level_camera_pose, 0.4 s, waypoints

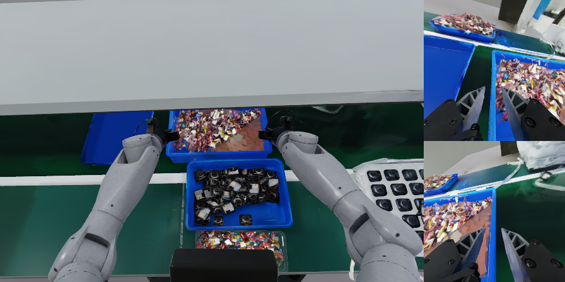R 185 856 674, -16 62 77, 98 22 3, 29. L -189 850 666, 11 62 78, 98 -20 2, 30. Camera 939, -2 80 60, 100 3 0
R546714418484562577598522503029 L453712417511562578598480502030

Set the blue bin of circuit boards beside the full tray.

R544723430484562577598522503029 L454721428511562578598480502030
